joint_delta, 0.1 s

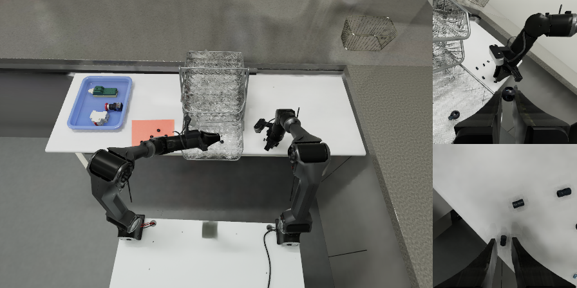R joints 4 112 -73 2 55 -53, 364 -266 31, 0 2 -100, 82 -57 -1, 16. L joints -24 101 -45 62 -56 -70, 305 -18 179, 30 -93 -20, -75 -36 56, 14. Camera -161 -27 978, 48 1 -88, 3 -100 0

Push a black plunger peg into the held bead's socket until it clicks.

R498502500495494500501 L500500500500500500486
